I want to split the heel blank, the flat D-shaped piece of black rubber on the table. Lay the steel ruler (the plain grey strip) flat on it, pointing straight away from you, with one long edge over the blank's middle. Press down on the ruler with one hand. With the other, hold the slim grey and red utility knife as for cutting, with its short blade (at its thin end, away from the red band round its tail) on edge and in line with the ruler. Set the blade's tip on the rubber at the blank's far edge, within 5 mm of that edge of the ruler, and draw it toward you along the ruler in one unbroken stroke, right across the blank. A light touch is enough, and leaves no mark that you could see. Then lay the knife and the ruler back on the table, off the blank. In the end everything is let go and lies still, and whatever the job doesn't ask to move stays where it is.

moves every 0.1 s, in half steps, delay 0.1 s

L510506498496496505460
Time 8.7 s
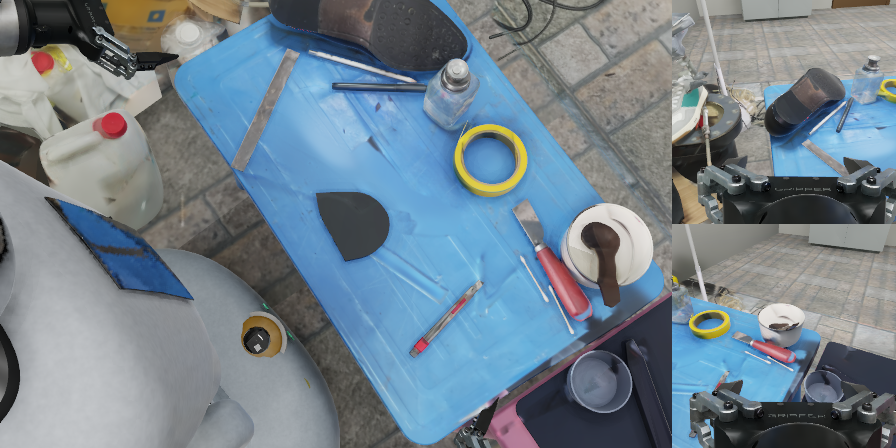C576 R558709247546558568584497446103e441672157 L449711368574558534541501409104e344673268

L519510492492490506460
L538512485488486511460e441460581
L546516481484482513465e389400676
L549534463478482523477e401390740
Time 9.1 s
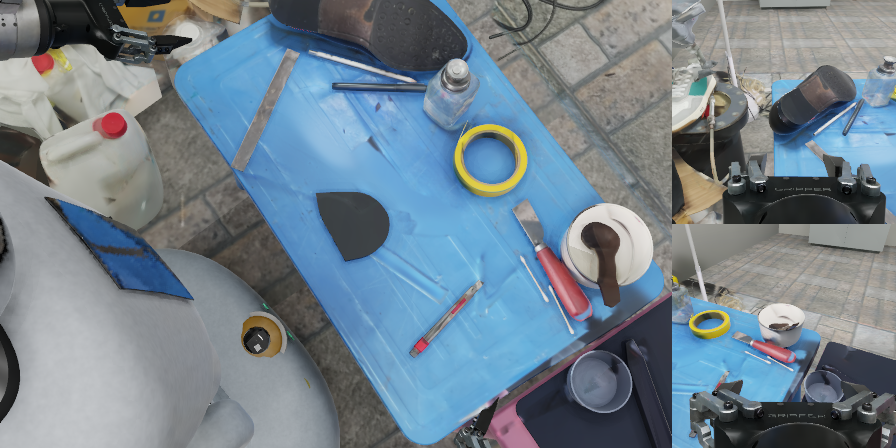C576 R558709247546558568584497446103e441672157 L453712368568562538550498414058e341671276

L548546454473476527487e458430763
L546552444471474533500e515478759
L541554441469472534500e567534731
L535554435470470537500e607580688
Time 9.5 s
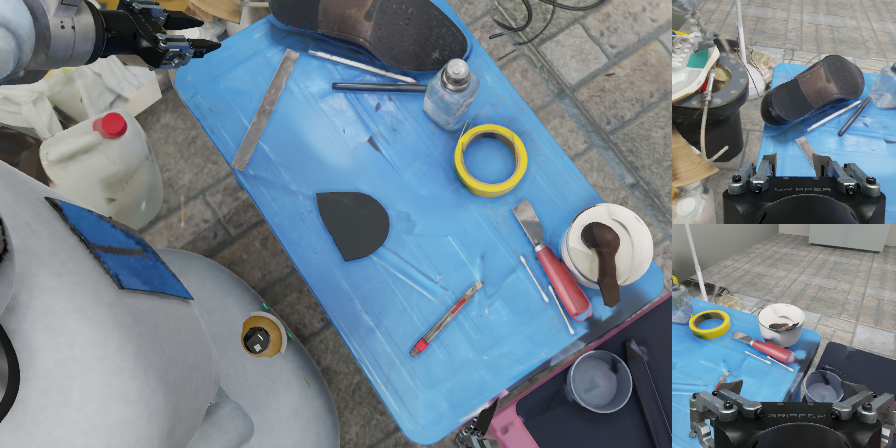C576 R558709247546558568584497446103e441672157 L462716364557573538563491422040e333663309

L532550436471470538500e637608651
L531542434472472537500e655618617
L532536436472474534500e658504710
L534530437474476528500e662396763
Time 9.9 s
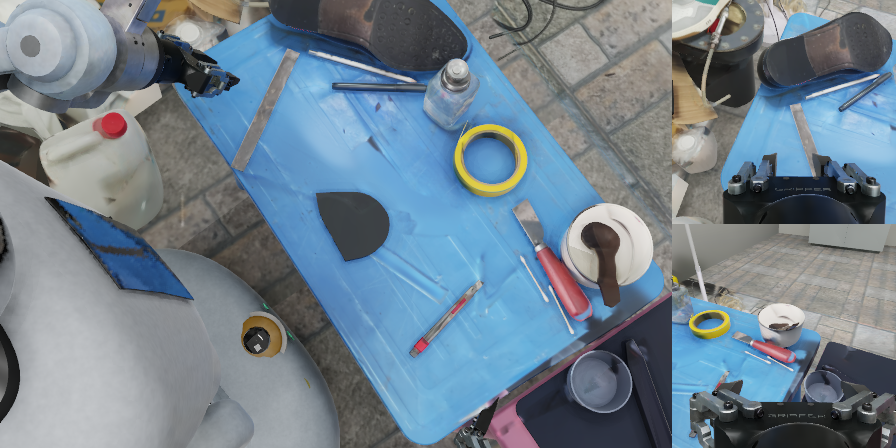C576 R558709247546558568584497446103e441672157 L469725351534589529579489440040e354673338

L509528461483476530500e656346739
L489526478488478527500e626368668
L481522492492476525500e610386621
L484518497496480520500e589416581
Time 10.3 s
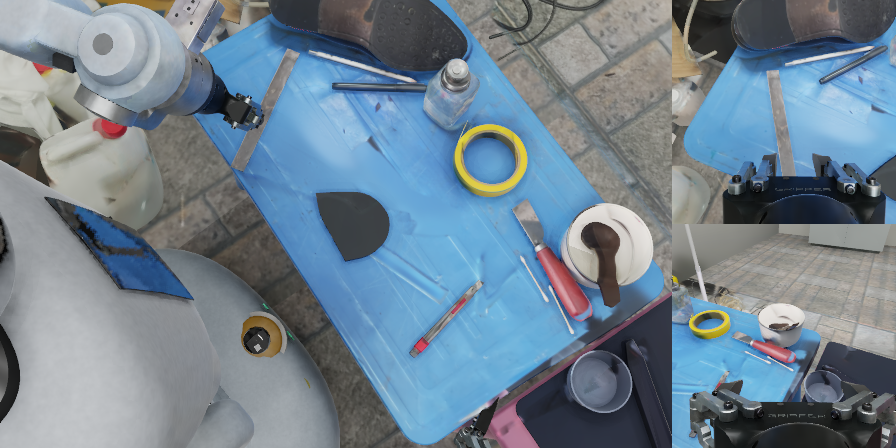C576 R558709247546558568584497446103e441672157 L471729343519596521587493451040e375661367

L497510497497488513500
L502508491496492507500
L504506493496494505500
L502506491496496505500
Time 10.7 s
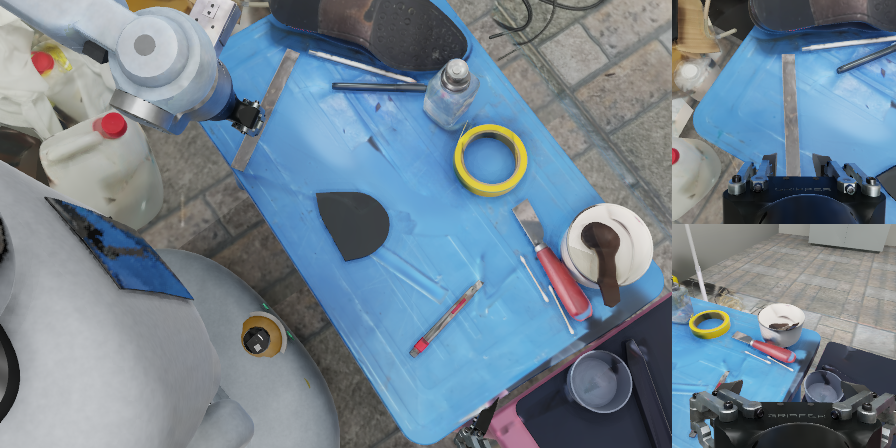C576 R558709247546558568584497446103e441672157 L471731341511598519590498457040e387652376

L501506493496496505500e529478516
L501506493496496505500e529476516
L504504495499494504500
L504504493497494503500
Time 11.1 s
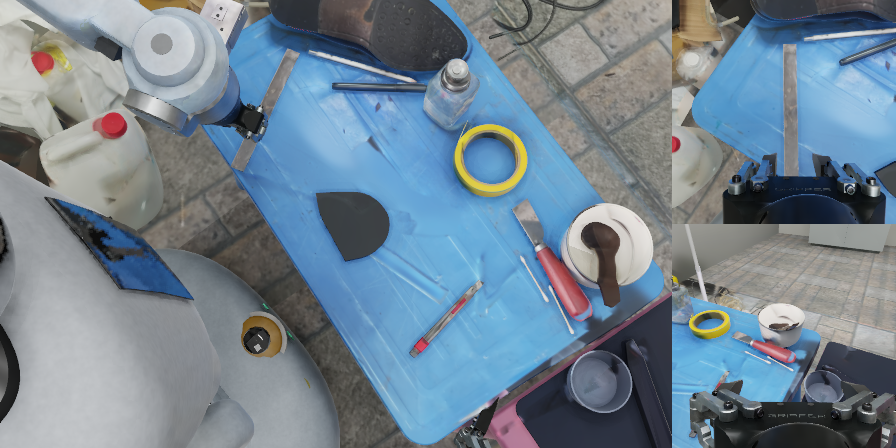C576 R558709247546558568584497446103e441672157 L471732339508598517592500461040e391649378

L499504494e515486507
Le509484508
L499500504
hold
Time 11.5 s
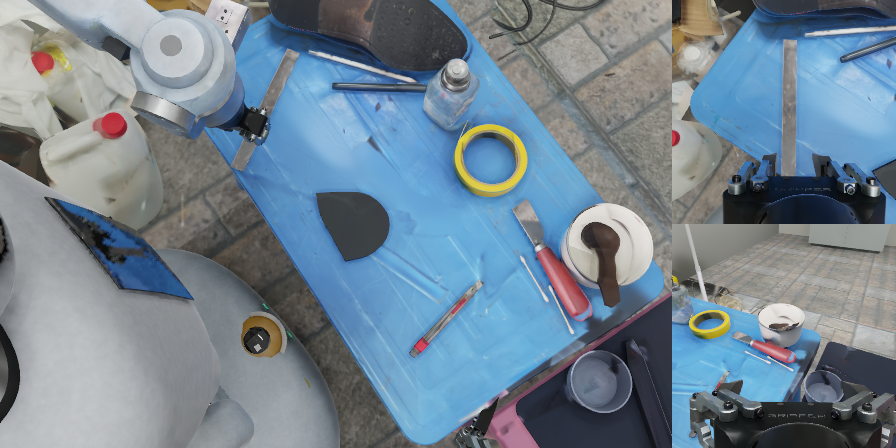C576 R558709247546558568584497446103e441672157 L471732338507599516592500462040e393648379

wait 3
L506510515
L510520529
L512534546
L512542554e503480505
